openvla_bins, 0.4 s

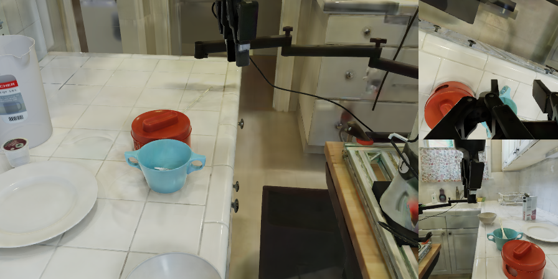R 48 -139 665, 8 92 38, 27 35 -90, 45. Camera 465, 0 -84 -55

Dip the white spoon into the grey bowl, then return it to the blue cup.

107 153 115 135 72 113 129
